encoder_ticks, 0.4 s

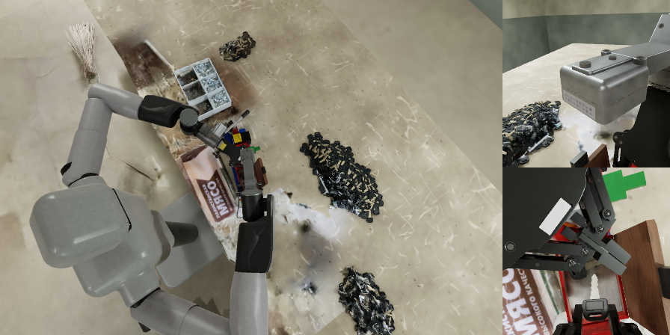R joints 124 42 -115 -102 102 61 13, 429 -70 146, 18 32 -93, 86 -51 -1, 26. L joints -74 56 79 -111 -77 15 -14, 468 -22 197, 38 -88 -26, -92 -40 -1, 0. Camera 336 -203 1046, 15 20 -97, 83 -56 1
3456,2524,740,890,3214,2746,2192,26,1204,2681,2946,789,1167,2223,1887,0

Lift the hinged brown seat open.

3484,2481,655,893,3243,2686,2186,0,1204,2681,2946,789,1167,2223,1887,0
